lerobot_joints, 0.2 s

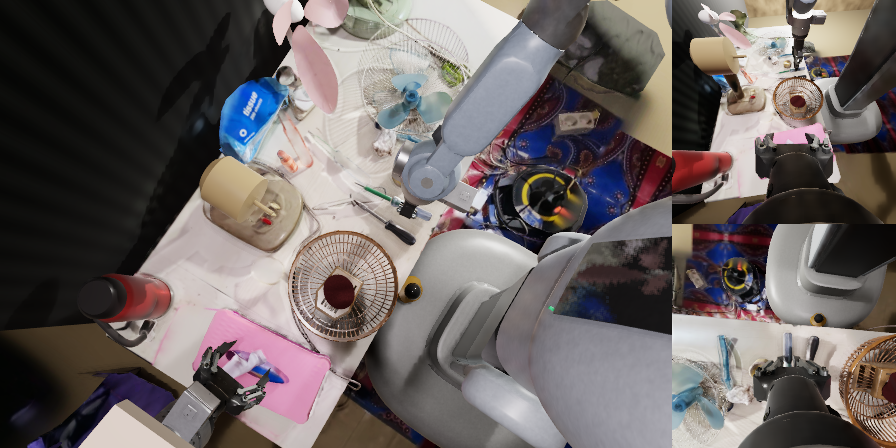R joints -10 60 -88 84 -55 12 -43, 259 -138 24, 0 0 -100, -14 99 0, 21. L joints 48 -31 3 -88 1 0 68, 347 280 210, -4 -47 -88, -100 9 0, 74. Camera 274 124 1071, 9 -14 -99, -84 -55 0
{"right_j1.pos": -9.7, "right_j2.pos": 59.6, "right_j3.pos": -88.0, "right_j4.pos": 84.1, "right_j5.pos": -55.5, "right_j6.pos": 12.0, "right_j7.pos": -43.3, "right_grip.pos": 20, "left_j1.pos": 48.2, "left_j2.pos": -30.5, "left_j3.pos": 3.3, "left_j4.pos": -87.8, "left_j5.pos": 1.3, "left_j6.pos": 0.1, "left_j7.pos": 68.2, "left_grip.pos": 71}

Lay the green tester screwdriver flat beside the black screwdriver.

{"right_j1.pos": -10.4, "right_j2.pos": 60.1, "right_j3.pos": -88.3, "right_j4.pos": 83.1, "right_j5.pos": -56.0, "right_j6.pos": 11.7, "right_j7.pos": -42.7, "right_grip.pos": 10, "left_j1.pos": 48.2, "left_j2.pos": -30.5, "left_j3.pos": 3.3, "left_j4.pos": -87.8, "left_j5.pos": 1.3, "left_j6.pos": 0.1, "left_j7.pos": 68.2, "left_grip.pos": 72}
